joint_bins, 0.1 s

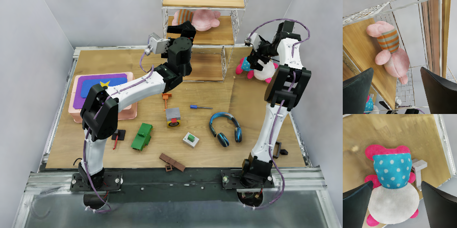R joints -18 140 130 -54 -33 -79, 563 -425 98, 52 40 -76, 83 -44 34, 82. L joints -50 119 100 21 -57 -74, 486 -59 331, 99 15 2, 2 -25 97, 81. Camera -167 -19 861, 49 2 -87, -1 -100 -2

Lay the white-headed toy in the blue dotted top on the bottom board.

128 127 127 129 128 128 255 128 128 128 128 128 128 254
